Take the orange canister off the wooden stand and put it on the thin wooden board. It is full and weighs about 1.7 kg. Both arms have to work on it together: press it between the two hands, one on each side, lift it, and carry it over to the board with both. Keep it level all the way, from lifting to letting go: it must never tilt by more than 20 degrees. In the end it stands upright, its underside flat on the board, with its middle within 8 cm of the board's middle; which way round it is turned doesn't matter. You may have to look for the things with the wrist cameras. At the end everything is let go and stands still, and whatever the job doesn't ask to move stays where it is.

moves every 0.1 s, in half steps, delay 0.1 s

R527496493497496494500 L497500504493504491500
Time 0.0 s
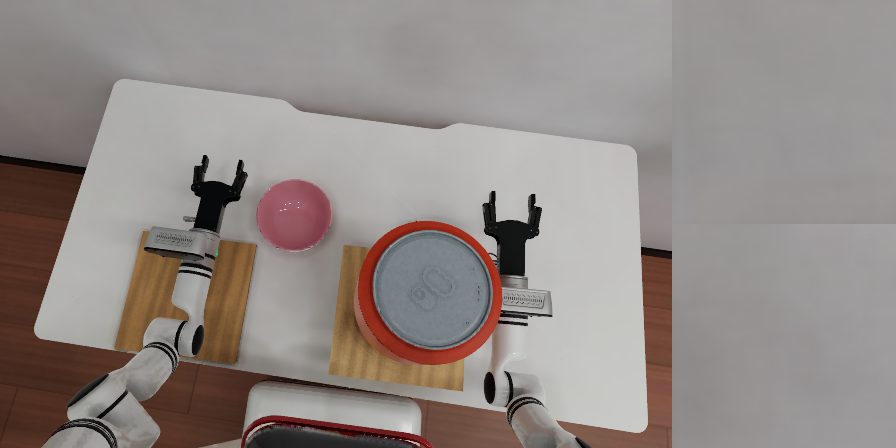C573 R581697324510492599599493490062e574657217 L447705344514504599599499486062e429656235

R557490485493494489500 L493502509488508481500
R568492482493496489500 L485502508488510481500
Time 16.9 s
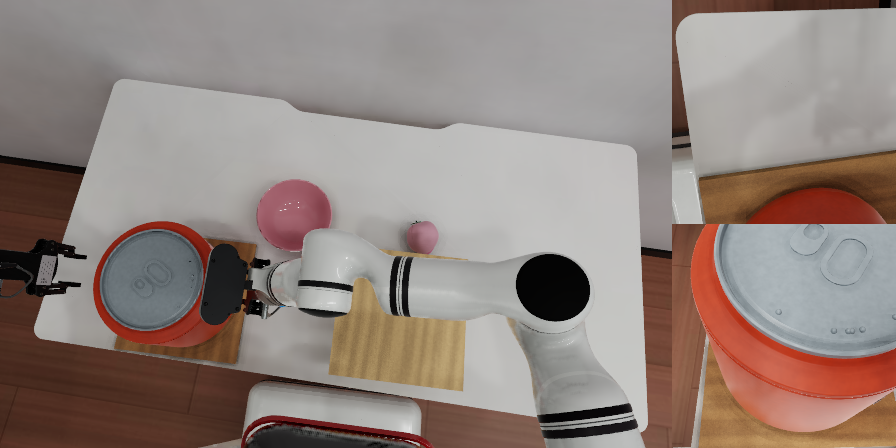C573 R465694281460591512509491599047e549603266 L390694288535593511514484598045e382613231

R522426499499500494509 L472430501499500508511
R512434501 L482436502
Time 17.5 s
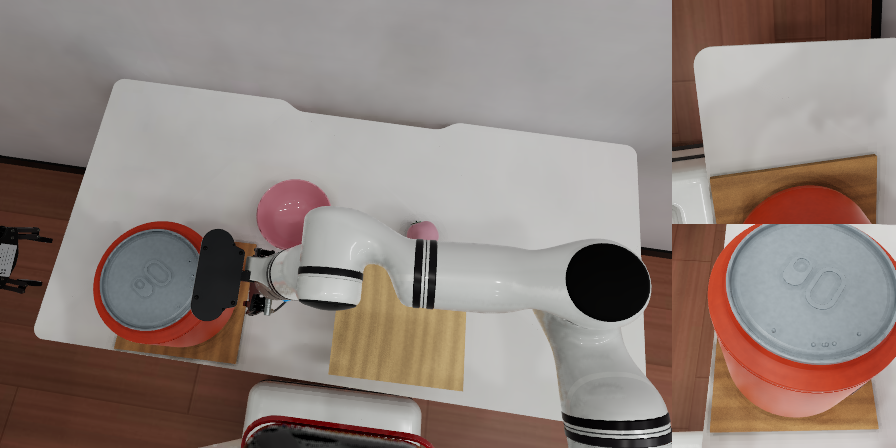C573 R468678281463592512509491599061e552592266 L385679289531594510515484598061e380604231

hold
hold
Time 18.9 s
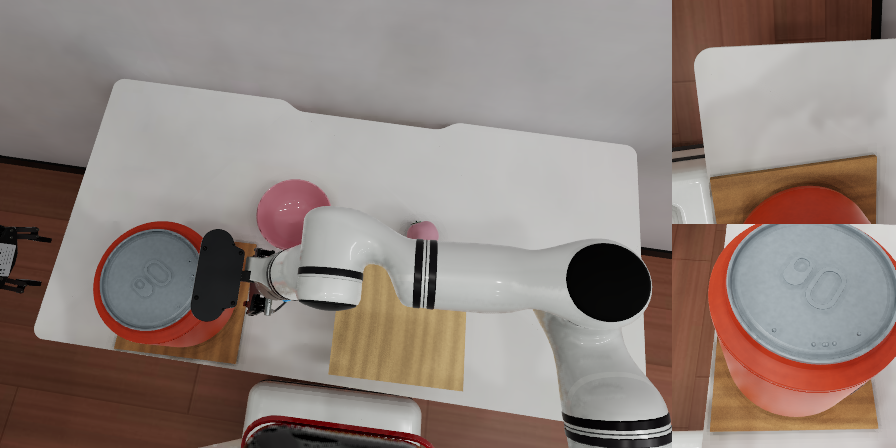C573 R469678281463592512509491599061e552592266 L385679289531595510515485598061e380603231

done
